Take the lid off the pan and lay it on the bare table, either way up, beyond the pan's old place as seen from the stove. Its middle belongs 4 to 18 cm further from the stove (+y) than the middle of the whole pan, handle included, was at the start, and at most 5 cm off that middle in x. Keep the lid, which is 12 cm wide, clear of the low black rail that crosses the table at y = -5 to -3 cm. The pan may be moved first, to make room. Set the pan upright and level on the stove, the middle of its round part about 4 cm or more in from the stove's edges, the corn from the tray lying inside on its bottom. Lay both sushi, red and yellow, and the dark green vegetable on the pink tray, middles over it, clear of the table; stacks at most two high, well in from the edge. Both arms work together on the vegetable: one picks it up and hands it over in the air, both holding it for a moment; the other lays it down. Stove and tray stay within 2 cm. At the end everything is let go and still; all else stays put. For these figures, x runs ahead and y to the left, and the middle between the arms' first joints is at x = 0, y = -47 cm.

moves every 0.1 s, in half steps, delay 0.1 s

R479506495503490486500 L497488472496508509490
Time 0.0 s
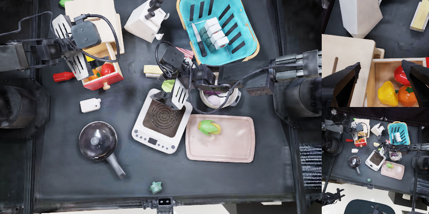C583 R494657284424565505467468411060 L458643310549575544536528411060

R455514489506482475500 L493476445492514517490
R459504492507484481500 L501470453493512511494
R461498499508486483500 L504474443494514509500
R460496502508484483500 L500484434493516513500
R460498504507482479500 L499486419492520517500
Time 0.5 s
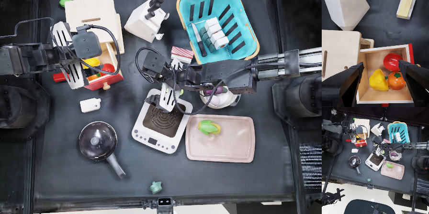C583 R489661281435576500472476407060 L456642301543583536527527407051

R463496509508484477500 L498490415489520518500
R466494514510486478500 L498494415489522518500
R467492518510486478500 L498498417489520518500
R472490522512484478500 L498504417489522520500
R474486529512486478500 L498508417489520520500
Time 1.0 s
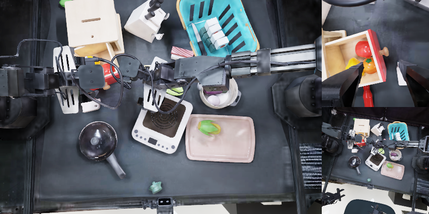C583 R483663281452588497481486403060 L454643283533591524509522403051

R476484529512488478500 L498510417489520520500
R482482533512488478500 L498510415489522520500
R485482535510488476500 L496512415489522520500
R487478536510490478500 L496512415489520520500
R491476537512490478500 L496512417489520520500
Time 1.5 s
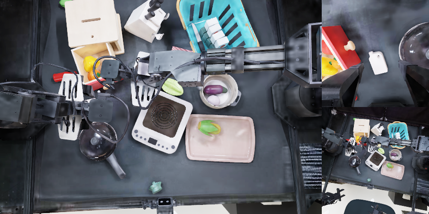C583 R480664285471596500490497401060 L452647265520597512492514401051

R495474538511492480500 L496512423489520518500
R498474534509494482500 L498508432490518514500
R496472532508496485500 L499506444493514513500
R494474523506498493500 L501500463494510507500
R498474524504498493500 L502496467495508505500
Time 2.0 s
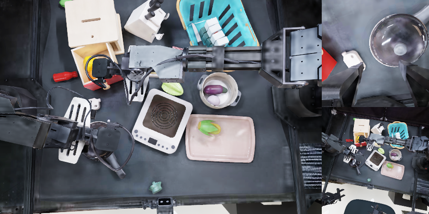C583 R481663290488599505496505400060 L450651252507600505479506402051

R500472525504498493500 L503496470495508505500
R500470527504498493500 L504496468495510505500
R500472525505500495500 L503496472495508503500
R499472522505500495500 L504494476495506503500
R497472520503498495500 L504494476495506503500
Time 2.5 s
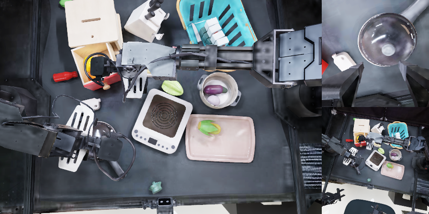C583 R483662293497600508499508400060 L450652246503600502475503403051

R497474522503498495500 L503494478497508503500
R499474520503500497500 L503494478498508501500
R498476518 L504494483496506499500
R494476517 L503492488
R493476513 L506492491
